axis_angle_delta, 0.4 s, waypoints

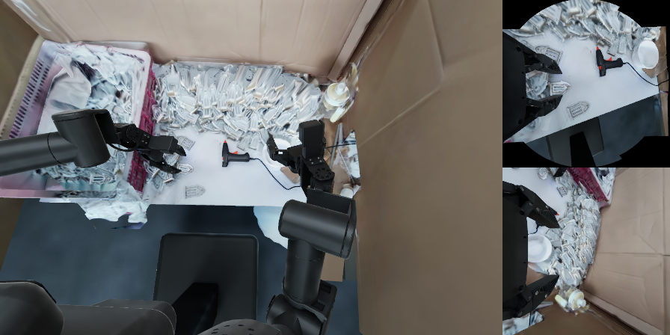R 476 -336 213, 79 21 -58, 27 -96 2, 108. L 404 38 48, -6 -37 -93, -99 14 0, 57. Camera 200 -234 802, 26 1 -97, 6 -100 0

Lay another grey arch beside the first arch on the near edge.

right gripper: 10.8
left position: -1.0 -0.3 -3.4; rotation: 0.05 -0.03 1.00 5.1; gripper: 5.8
